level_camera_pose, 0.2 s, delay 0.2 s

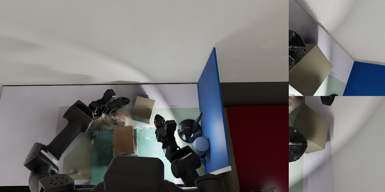R 61 1318 395, -23 50 83, 97 20 15, 0. L -107 1320 488, 68 61 41, 54 -2 -84, 0. Camera 1456, -1 93 37, 100 1 0
R515830349477550583597520515000 L473830372568561541554498416000

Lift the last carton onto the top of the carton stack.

R517832356476547585596522516000 L473831373568559544560492420000
